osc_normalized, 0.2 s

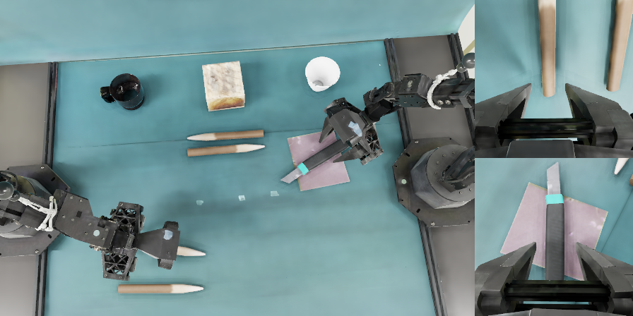R 92 -232 37, -26 51 -82, 89 46 1, 51. L -92 226 32, 0 0 -100, -98 20 0, 45. Camera -184 -9 965, 28 -1 -96, -7 -100 -1

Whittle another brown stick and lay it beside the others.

[0.001, 0.003, -0.033, 0.000, 0.000, 0.000, -0.61, 0.003, 0.005, -0.036, 0.000, 0.000, 0.000, -0.45]
